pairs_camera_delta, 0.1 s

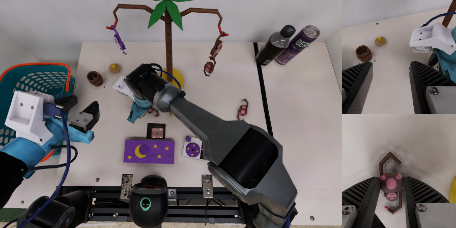R -95 -25 589, -13 21 97, 50 -83 25, 31. L -230 -27 408, 23 -60 77, 96 28 -7, 47. Camera 583, -1 -28 -96

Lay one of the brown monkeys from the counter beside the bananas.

R: position x=+0 y=+0 z=+0 grip=-3 | L: position x=+0 y=+0 z=+0 rotation rx=+0.1 ry=+0.0 rz=+0.1 grip=+1
